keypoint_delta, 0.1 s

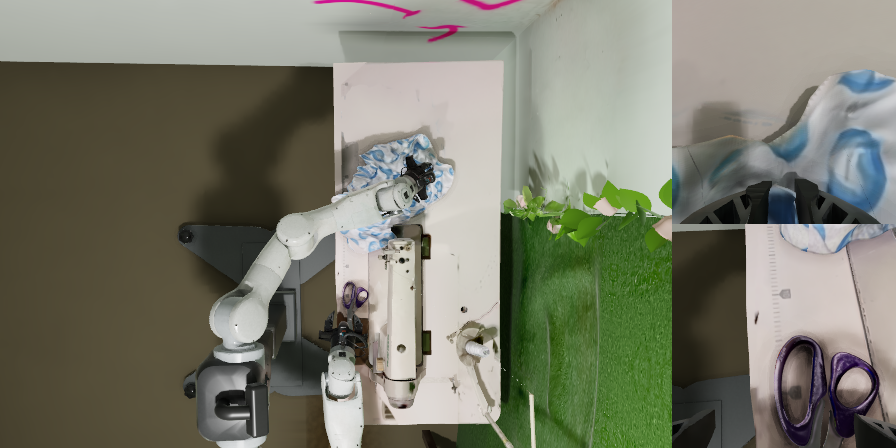R 22 1864 -345, 3 82 57, 100 1 -7, 59. L 301 1938 132, 57 72 40, 36 21 -91, 10. Camera 1988, 0 100 -3, 100 0 0

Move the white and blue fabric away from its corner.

R500500500495500500504500500 L495500505495497512501502492
